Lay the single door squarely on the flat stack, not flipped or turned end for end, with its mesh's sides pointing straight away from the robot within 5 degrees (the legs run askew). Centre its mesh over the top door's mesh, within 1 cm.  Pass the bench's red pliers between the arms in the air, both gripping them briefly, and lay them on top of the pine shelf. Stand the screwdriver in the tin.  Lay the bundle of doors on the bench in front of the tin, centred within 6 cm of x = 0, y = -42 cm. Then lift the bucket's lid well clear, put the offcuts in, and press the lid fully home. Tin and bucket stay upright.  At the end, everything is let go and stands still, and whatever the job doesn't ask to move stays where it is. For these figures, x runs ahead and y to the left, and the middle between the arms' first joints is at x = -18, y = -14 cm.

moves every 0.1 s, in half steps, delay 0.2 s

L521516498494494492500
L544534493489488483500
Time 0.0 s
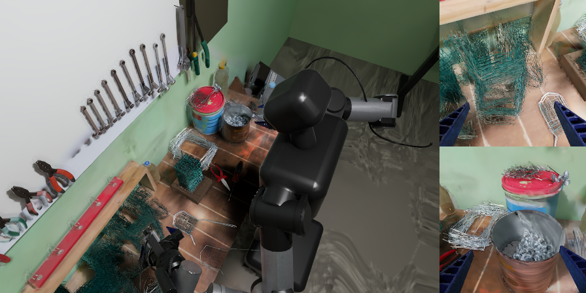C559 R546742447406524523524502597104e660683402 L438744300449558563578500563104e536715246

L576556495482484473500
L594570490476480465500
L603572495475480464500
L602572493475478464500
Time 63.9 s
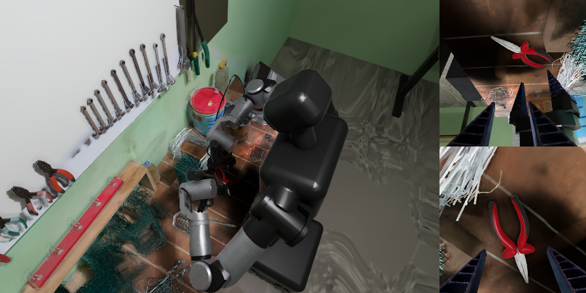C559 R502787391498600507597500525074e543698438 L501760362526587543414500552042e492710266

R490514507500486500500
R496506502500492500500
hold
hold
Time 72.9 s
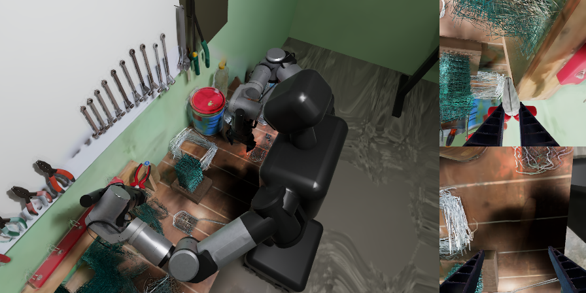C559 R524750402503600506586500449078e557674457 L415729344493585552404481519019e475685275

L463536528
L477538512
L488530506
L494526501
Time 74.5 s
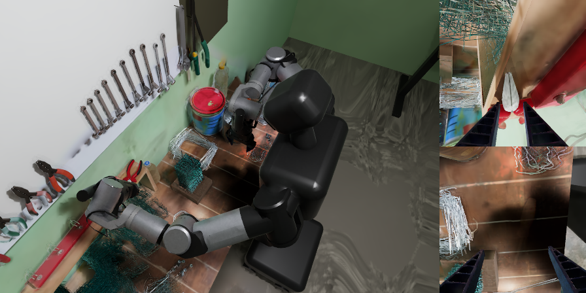C559 R524750402503600506586500449078e557672457 L404739353489584553404478515030e472686290

L505488488
L510472479
L510460475
L513460478
L526460467
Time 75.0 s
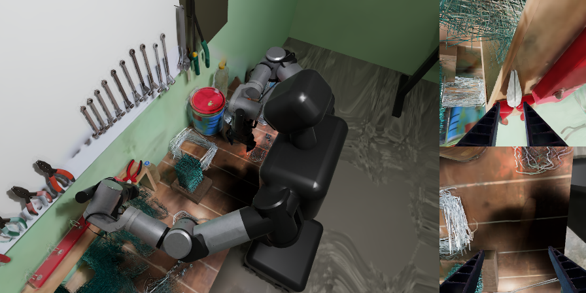C559 R524750402503600506586500449078e557672457 L405736350489585552404478515030e472686286

L539456458
L545458452
L547460456
L538470465
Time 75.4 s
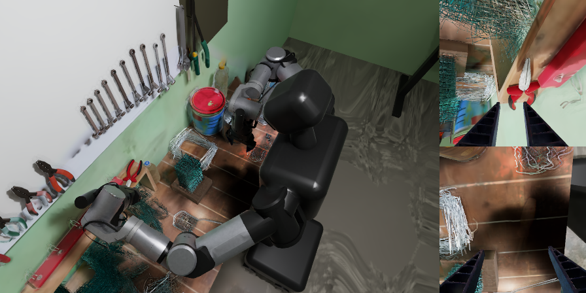C559 R524750402503600506586500449078e557672457 L411728342489585552403478515030e475684275

L527478477
L515488490
L504494498
hold
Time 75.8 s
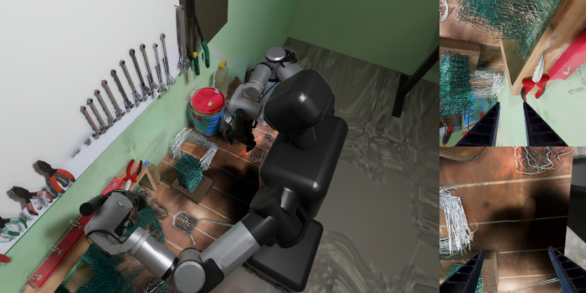C559 R524750402503600506586500449078e557672457 L418723335489585552404478515030e479682266

hold
hold
hold
hold
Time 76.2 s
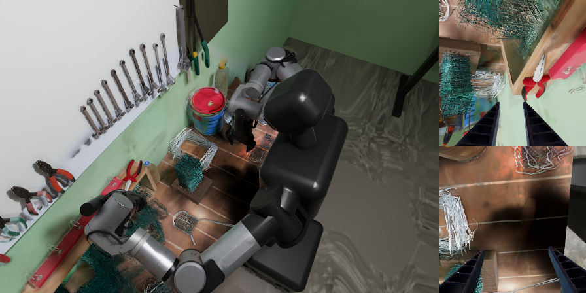C559 R524750402503600506586500449078e557672457 L419723335489585552404478515030e480682265

hold
hold
hold
hold
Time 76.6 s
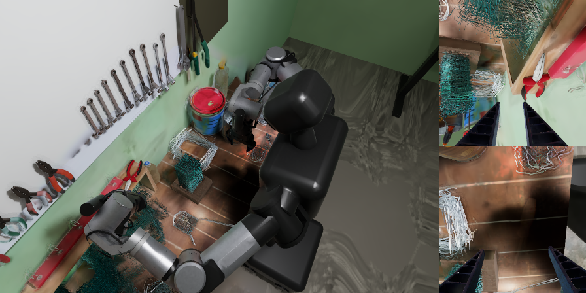C559 R524750402503600506586500449078e557672457 L418722335489585552404478515030e480682265

hold
hold
hold
hold
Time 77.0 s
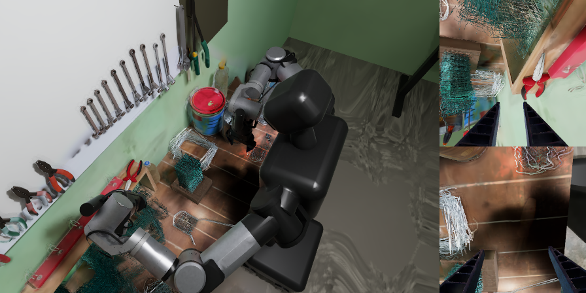C559 R524750402503600506586500449078e557672457 L418722335489584552404478515030e480682265

done
